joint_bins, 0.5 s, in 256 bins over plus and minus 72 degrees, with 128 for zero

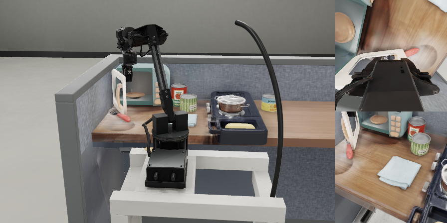R joints 27 34 -33 -3 89 93, 385 186 137, -1 -2 -100, -93 -36 1, 31. Camera -938 -78 473, 94 9 -33, 9 -100 -1

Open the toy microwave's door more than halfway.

128 128 128 128 128 128 161
